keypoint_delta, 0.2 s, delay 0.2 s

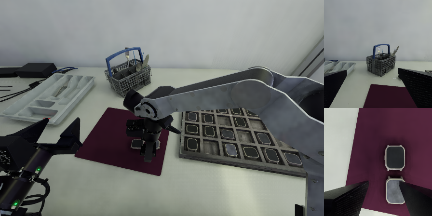R -56 438 218, -20 98 2, 4 -1 100, 52. L -287 279 211, 0 4 100, 100 -2 0, 88. Camera 481, 0 73 69, 100 1 0

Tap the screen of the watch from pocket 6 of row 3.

R516524498500500502500502493
